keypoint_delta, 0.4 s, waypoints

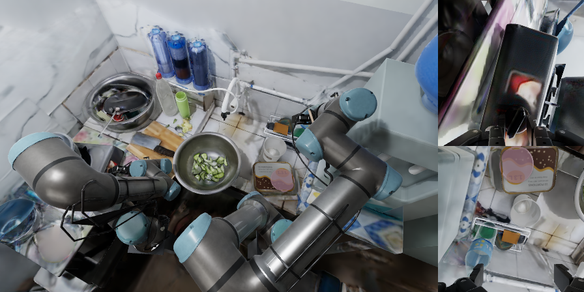R 327 651 467, 3 88 47, -100 0 7, 88. L -537 1005 424, -94 34 7, -35 -91 -22, 30. Camera 1077, -1 87 49, 100 1 0

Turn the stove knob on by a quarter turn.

R500500500504500500496500500 L500500500502511470498486530
